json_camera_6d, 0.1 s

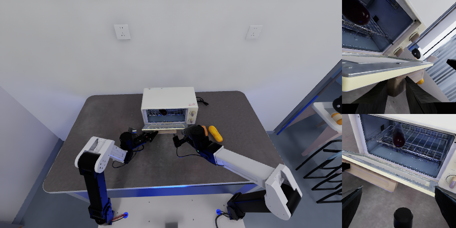R 61 99 794, -44 -28 86, 87 -37 32, 93. L -94 113 864, 81 -39 43, 45 -5 -89, 22. Camera 848, 0 -66 -75
{"right": {"position": [0.061, 0.099, 0.794], "rotation": [-0.231, -0.885, -0.404, 0.869, -0.375, 0.324], "gripper": 0.093}, "left": {"position": [-0.094, 0.113, 0.864], "rotation": [-0.372, -0.918, -0.134, 0.450, -0.052, -0.892], "gripper": 0.022}}

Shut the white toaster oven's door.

{"right": {"position": [0.061, 0.099, 0.794], "rotation": [-0.231, -0.885, -0.404, 0.869, -0.375, 0.324], "gripper": 0.094}, "left": {"position": [-0.096, 0.074, 0.858], "rotation": [-0.526, -0.842, 0.119, 0.309, -0.319, -0.896], "gripper": 0.011}}
